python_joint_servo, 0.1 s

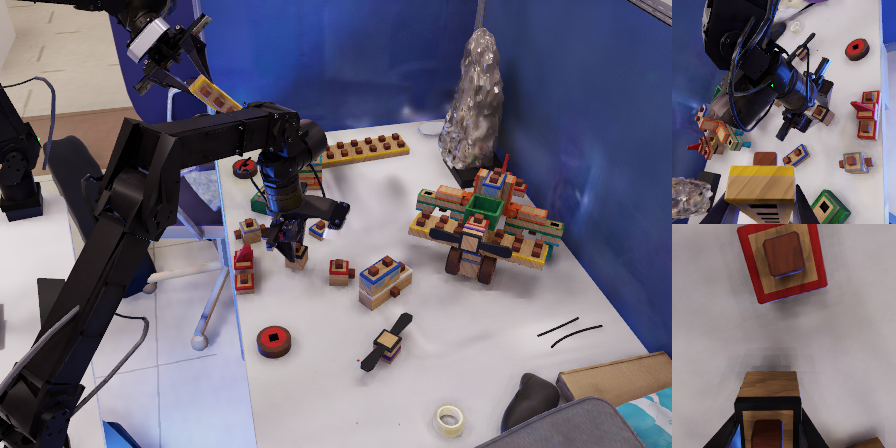R joints 32 138 122 -70 8 73, 417 -59 40, 10 -8 -99, -65 -76 0, 31. L joints -8 76 70 -32 44 79, 334 123 276, 38 -81 -45, -77 -1 -63, 31. Camera 161 -819 740, 31 71 -63, 92 -40 0
right.servo_j([0.555, 2.406, 2.130, -1.217, 0.146, 1.277])
right.gripper.move(0.031)
left.servo_j([-0.139, 1.327, 1.214, -0.566, 0.775, 1.373])
left.gripper.move(0.031)

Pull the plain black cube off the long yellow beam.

right.servo_j([0.554, 2.410, 2.106, -1.194, 0.161, 1.285])
right.gripper.move(0.000)
left.gripper.move(0.000)
